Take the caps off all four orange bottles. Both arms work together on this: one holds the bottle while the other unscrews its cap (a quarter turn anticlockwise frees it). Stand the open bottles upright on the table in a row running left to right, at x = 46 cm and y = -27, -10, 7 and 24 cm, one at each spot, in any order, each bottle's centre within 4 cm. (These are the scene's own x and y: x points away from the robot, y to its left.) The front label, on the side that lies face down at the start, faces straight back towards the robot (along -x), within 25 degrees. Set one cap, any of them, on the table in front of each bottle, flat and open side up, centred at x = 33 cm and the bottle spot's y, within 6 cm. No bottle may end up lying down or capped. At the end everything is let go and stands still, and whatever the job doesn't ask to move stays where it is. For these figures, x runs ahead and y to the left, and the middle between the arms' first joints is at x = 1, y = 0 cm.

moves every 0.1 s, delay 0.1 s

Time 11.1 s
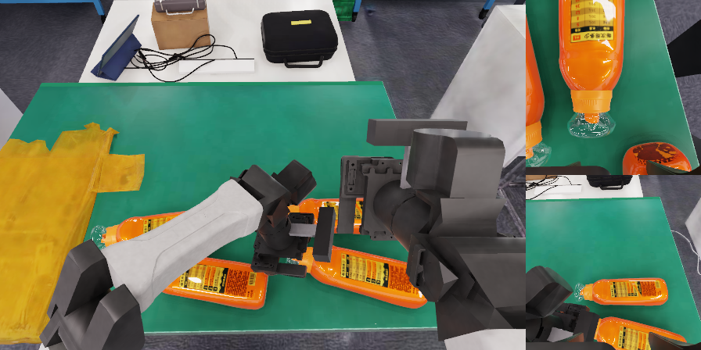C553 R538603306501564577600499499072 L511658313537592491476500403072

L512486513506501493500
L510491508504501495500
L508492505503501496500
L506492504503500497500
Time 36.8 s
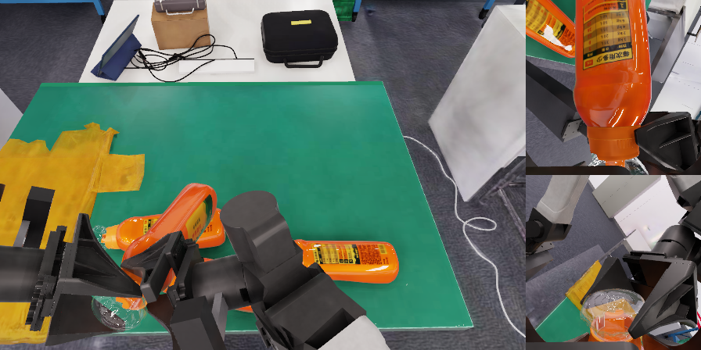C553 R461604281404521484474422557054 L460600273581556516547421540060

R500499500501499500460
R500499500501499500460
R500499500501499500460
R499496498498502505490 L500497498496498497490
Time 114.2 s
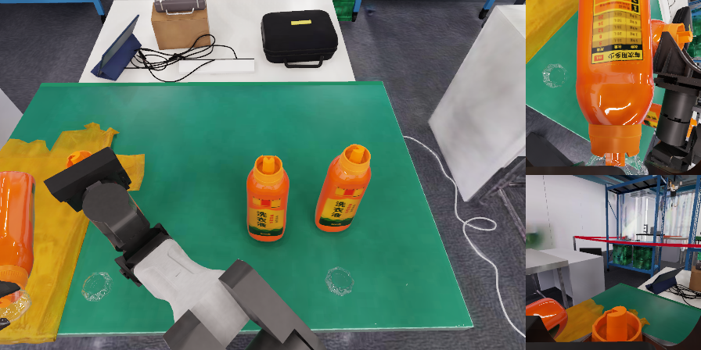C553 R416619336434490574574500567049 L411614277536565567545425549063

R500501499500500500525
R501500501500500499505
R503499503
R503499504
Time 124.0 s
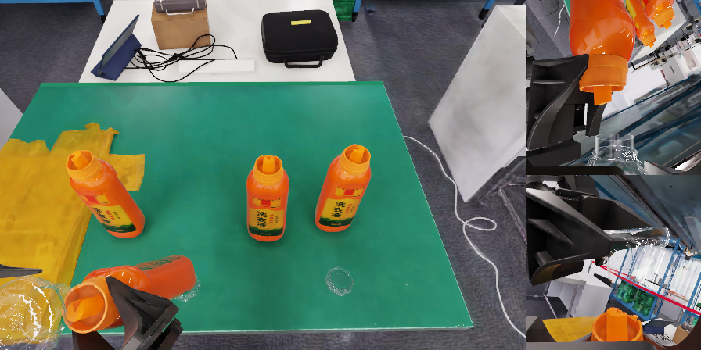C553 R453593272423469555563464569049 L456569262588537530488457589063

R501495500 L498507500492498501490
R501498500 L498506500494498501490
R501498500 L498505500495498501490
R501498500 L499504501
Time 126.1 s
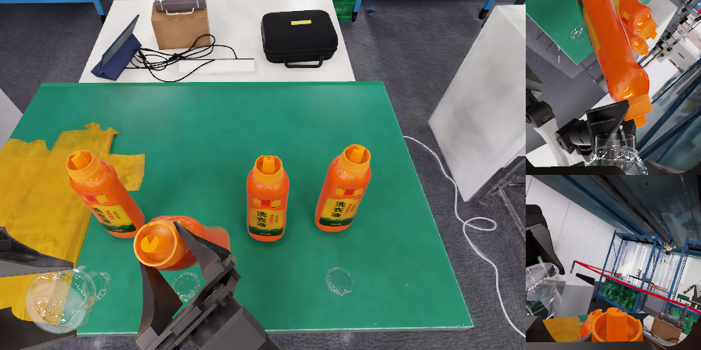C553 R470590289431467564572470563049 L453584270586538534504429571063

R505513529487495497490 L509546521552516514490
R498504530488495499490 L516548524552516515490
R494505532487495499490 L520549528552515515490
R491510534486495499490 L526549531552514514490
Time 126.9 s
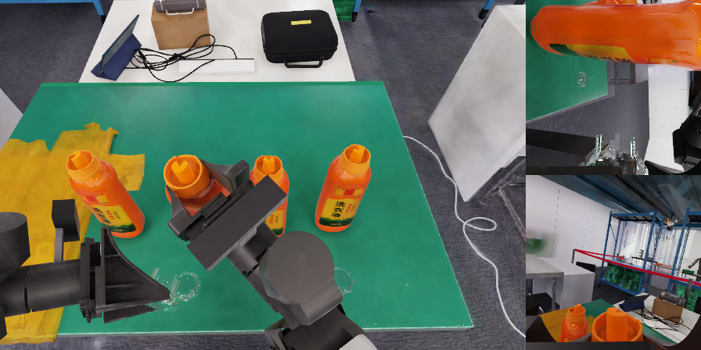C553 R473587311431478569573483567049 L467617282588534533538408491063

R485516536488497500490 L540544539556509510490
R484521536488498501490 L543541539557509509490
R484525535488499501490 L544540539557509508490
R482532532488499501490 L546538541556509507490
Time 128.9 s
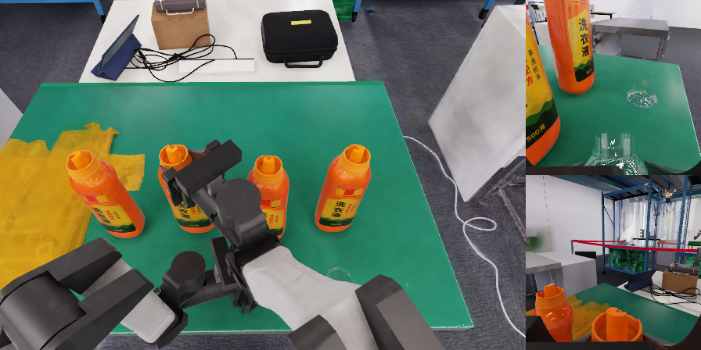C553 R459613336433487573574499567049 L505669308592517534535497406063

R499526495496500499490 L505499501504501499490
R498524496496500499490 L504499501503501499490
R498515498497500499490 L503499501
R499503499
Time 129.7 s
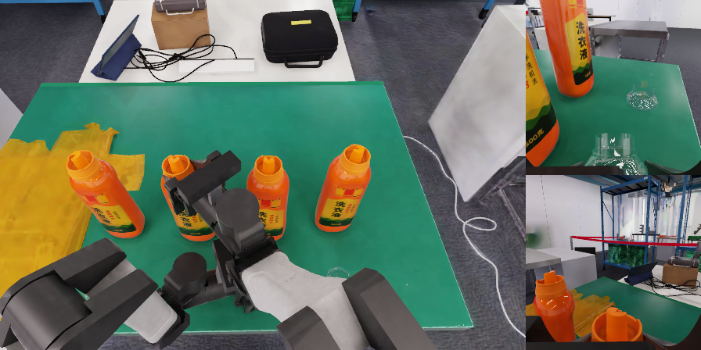C553 R459619335434489574574500567049 L506669308593515534534499406063

R500507500
R500506500
R500506500
R500506500
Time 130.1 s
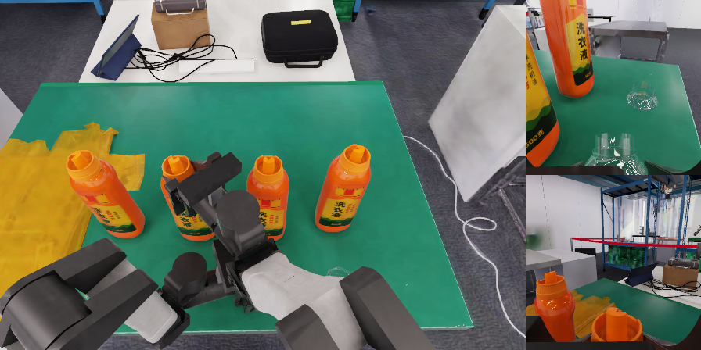C553 R459619335434488574574500567049 L506669308593515534534500406063

R500507500
R500506500
R500506500
R500506500
R500506500
R500506500
R500506500
R500506500
R500506500
R500505500498500499526 L500500500500500500514
R500505500498500499526 L500500500500500500511
R500505500498500499525 L500500500500500500511
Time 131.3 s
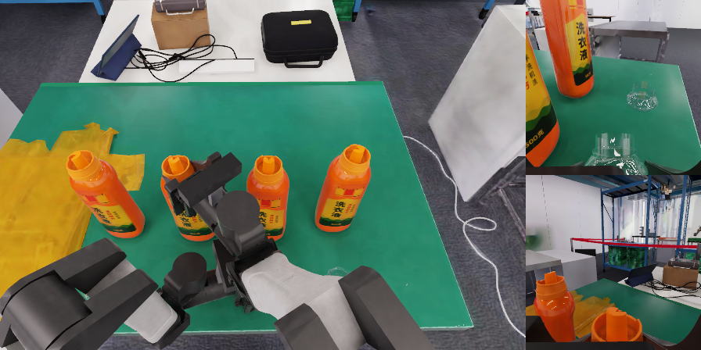C553 R459620335434488574574500567059 L506669308593515534534500406068

R500504500499500499506
R500502500
R500497499
R500494499
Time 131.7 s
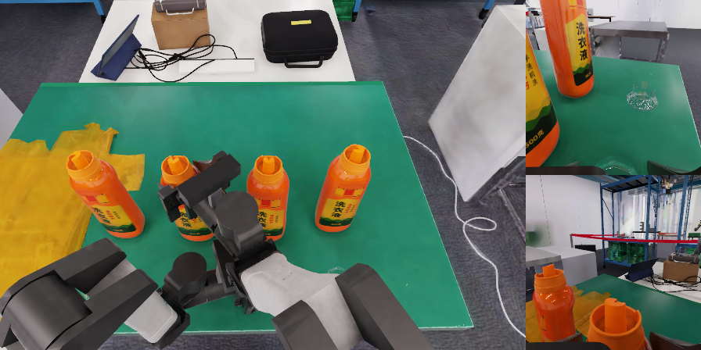C553 R459622335433491574574501567075 L506669308593515534534500406074

R500494499
R503488497 L500495500
R506483494 L500490500
R512472487 L500479500
R517459481 L500469500
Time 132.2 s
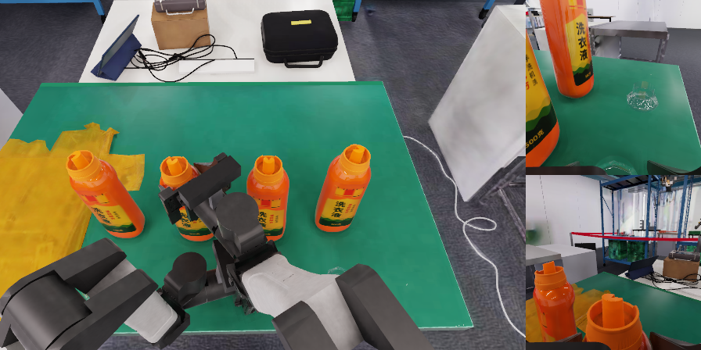C553 R460623334433493574574501567075 L506668308593515534534500406074

R522443477503500502500 L497461498
R525431475505500503500 L493460495
R527431472505499503500 L471471486497500502500
R530439471503500502500 L452481479495500504500
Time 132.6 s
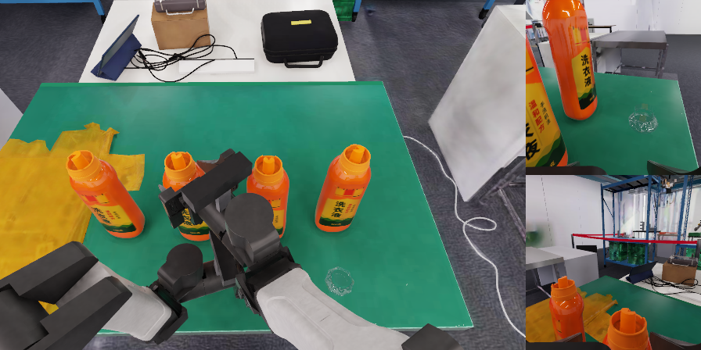C553 R465609326433491574574501567075 L507655309593510535535503406074

R526460478 L434492472494501505500
R519476483 L429495472495502504500
R513490490497499498500 L441497472497504502500
R510495493497499498500 L456497472498505502500
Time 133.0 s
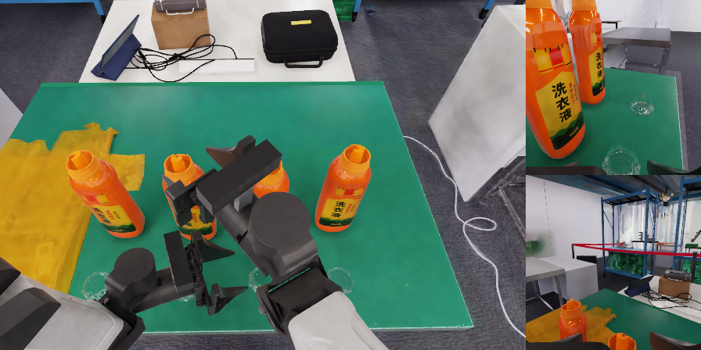C553 R471595319434487574574500567075 L487652304591514539539500408074

R508494495 L478496477499506501500
R507489496 L492494482501507500500
R506485497 L498497486500506500500
R506484497503500502500 L498499487499504501500
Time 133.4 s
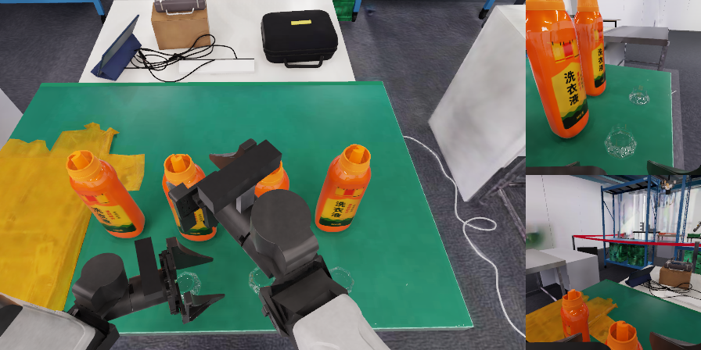C553 R472598318433493574574502567075 L479651301592514537537500407074

R506482497504500502500 L498499488499503501500
R506482497504500502500 L498499489498503501500
R506483498504500502500 L498500491
R503489499503500502500 L499501494
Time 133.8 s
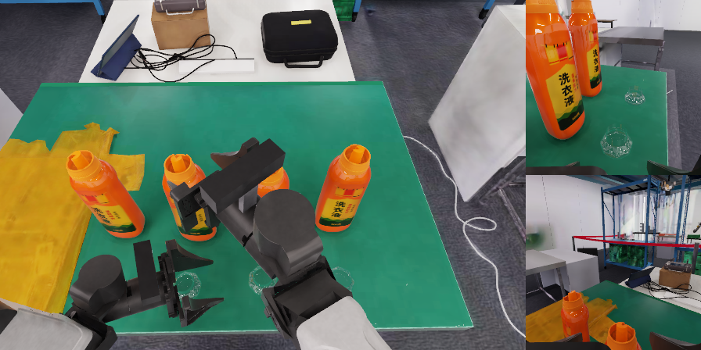C553 R473595318433492574574501567075 L479650299593514535535501406074

R501495500 L498503496
R499498501 L499503497
R499498501 L499502499
R500498501
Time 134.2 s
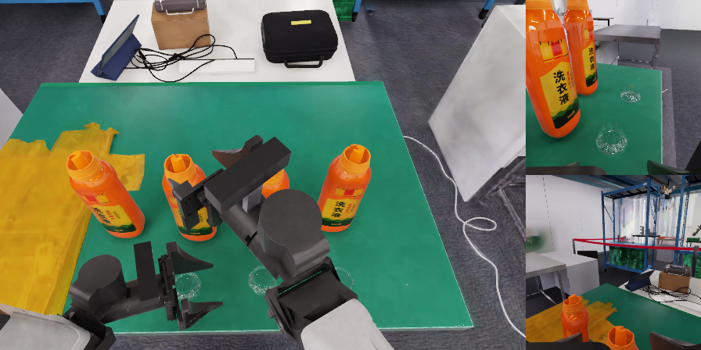C553 R474594318433490574574501567075 L479651298593515533534499406074

R500498501
R500498501
hold
hold
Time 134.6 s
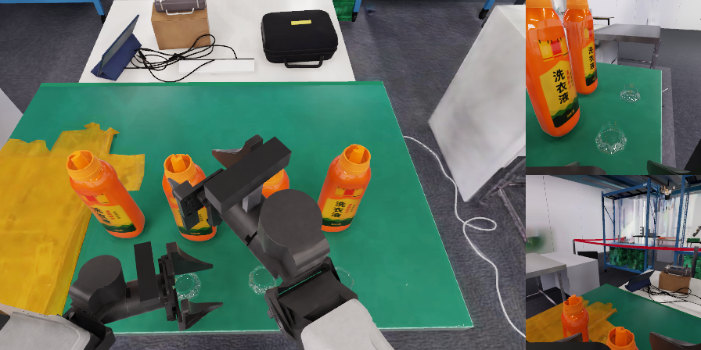C553 R474594318433490574574501567075 L479651298593515533534499406074

hold
hold
hold
R500502501
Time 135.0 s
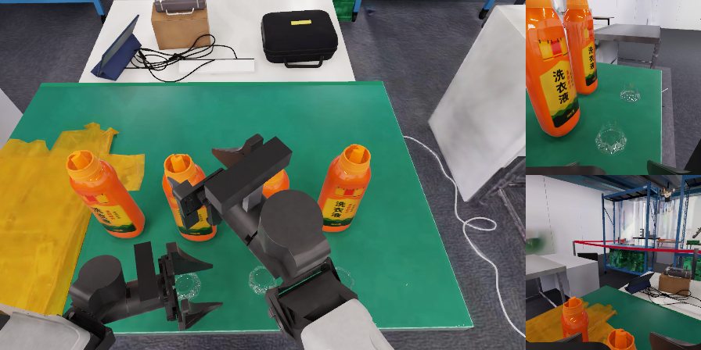C553 R474593318433489574574501567075 L479651298593515533534499406074

R500502501
R500502501
R500502501
R499502500
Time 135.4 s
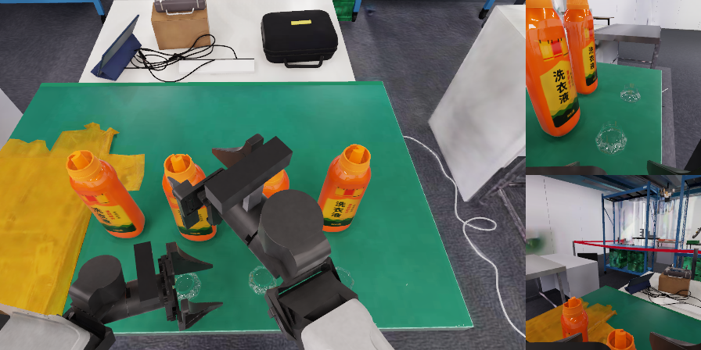C553 R474593318433489574574501567075 L479651298593515533534499406074

R499502500
R499502500
hold
hold
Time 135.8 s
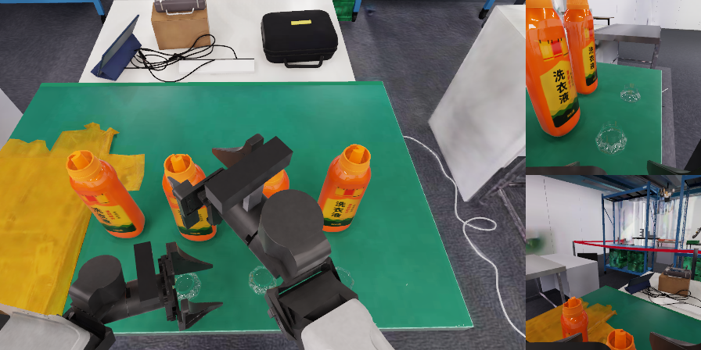C553 R474593318433489574574501567075 L479651298593515533534499406074

hold
hold
hold
hold
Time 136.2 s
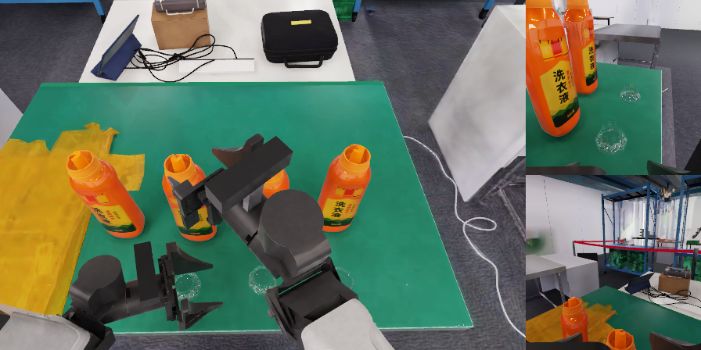C553 R474593318433489574574501567075 L479651298593515533534499406074

done
